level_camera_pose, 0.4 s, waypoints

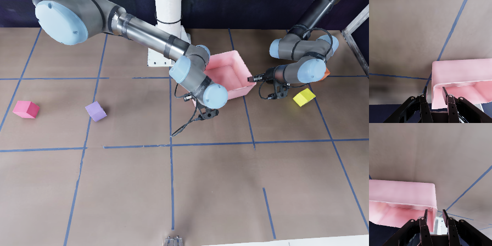R 82 704 480, -12 80 58, -94 9 -32, 44. L 380 702 577, -27 80 53, -94 -10 -33, 44. Camera 807, 4 91 42, 100 -5 0
R520676370488580558406509468044 L595676394473580553406490467044

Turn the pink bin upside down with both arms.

R520678371488580558406509468004 L595678395474581553406491467004
